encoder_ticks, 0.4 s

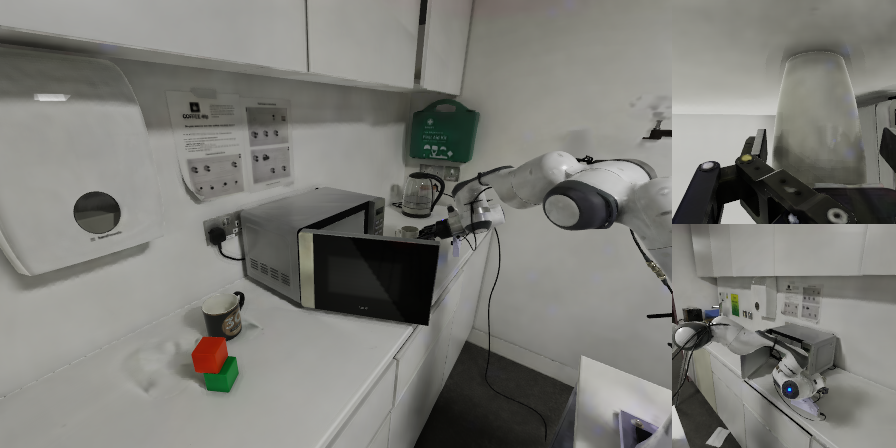R joints -15 43 -21 -89 103 131 -117, 759 -342 64, 86 23 -46, -25 97 0, 86. Camera 301 697 549, 60 -72 -36, -77 -64 0
1875,2532,1804,1041,3223,3541,722,86

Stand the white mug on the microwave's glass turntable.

1883,2536,1804,1048,3224,3568,732,86
